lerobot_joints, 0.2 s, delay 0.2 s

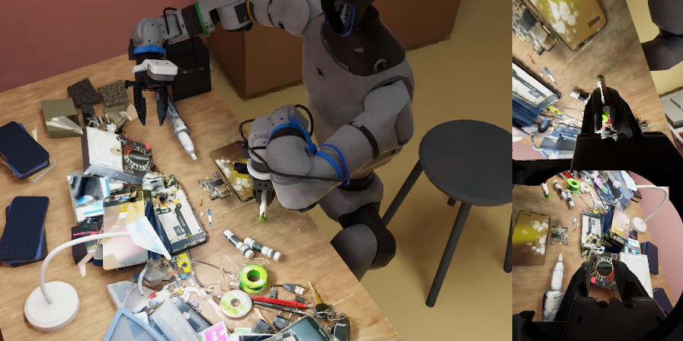R joints -38 -61 30 39 29 -34 74, 303 -204 123, 26 74 -61, 93 -3 36, 31. L joints -86 30 -91 -39 -23 83 -49, 172 31 65, 1 2 -100, -85 53 1, 9. Camera 503 693 983, -28 -60 -75, -91 42 1
{"right_j1.pos": -37.5, "right_j2.pos": -60.6, "right_j3.pos": 30.2, "right_j4.pos": 38.7, "right_j5.pos": 28.8, "right_j6.pos": -33.6, "right_j7.pos": 73.5, "right_grip.pos": 38, "left_j1.pos": -86.0, "left_j2.pos": 30.3, "left_j3.pos": -90.7, "left_j4.pos": -38.6, "left_j5.pos": -23.4, "left_j6.pos": 82.8, "left_j7.pos": -49.4, "left_grip.pos": 10}

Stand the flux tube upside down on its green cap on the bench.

{"right_j1.pos": -37.5, "right_j2.pos": -60.6, "right_j3.pos": 30.2, "right_j4.pos": 38.7, "right_j5.pos": 28.8, "right_j6.pos": -33.6, "right_j7.pos": 73.5, "right_grip.pos": 39, "left_j1.pos": -85.4, "left_j2.pos": 31.4, "left_j3.pos": -91.1, "left_j4.pos": -37.8, "left_j5.pos": -23.1, "left_j6.pos": 80.6, "left_j7.pos": -49.4, "left_grip.pos": 0}
